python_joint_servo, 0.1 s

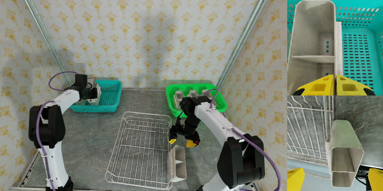R joints 12 93 78 -87 -17 13, 222 -206 152, -26 25 -93, -8 -97 -23, 77. L joints 5 120 96 -23 4 -3, 562 309 134, 68 -5 -73, 2 -100 9, 3. Camera -100 -41 810, 70 2 -72, 3 -100 0
right.servo_j([0.210, 1.626, 1.358, -1.510, -0.296, 0.235])
right.gripper.move(0.077)
left.servo_j([0.088, 2.093, 1.673, -0.400, 0.071, -0.060])
left.gripper.move(0.003)

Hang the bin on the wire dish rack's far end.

right.servo_j([0.222, 1.560, 1.416, -1.496, -0.345, 0.313])
right.gripper.move(0.079)
left.servo_j([0.089, 1.949, 1.645, -0.377, 0.075, -0.060])
left.gripper.move(0.000)
